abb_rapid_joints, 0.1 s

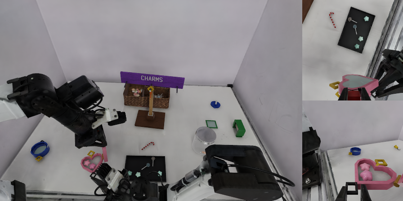R joints 89 126 60 63 24 -1, 78 155 141, 42 91 -4, 91 -42 3, 16. L joints -57 78 79 -69 6 11, 152 138 234, 13 -37 -92, -94 -34 1, 16. Camera -163 -11 691, 75 0 -67, 2 -100 2
T_ROB_R: MoveAbsJ [89.0,125.5,59.9,62.6,23.9,-0.8], vmax, fine, tool0;
T_ROB_R: g_MoveTo 15.8;
T_ROB_L: MoveAbsJ [-57.2,77.8,79.3,-68.9,5.6,11.2], vmax, fine, tool0;
T_ROB_L: g_MoveTo 16.0;

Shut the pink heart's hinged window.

T_ROB_R: g_MoveTo 3.6;
T_ROB_L: MoveAbsJ [-56.3,75.5,77.5,-68.6,5.9,12.0], vmax, fine, tool0;
T_ROB_L: g_MoveTo 13.5;
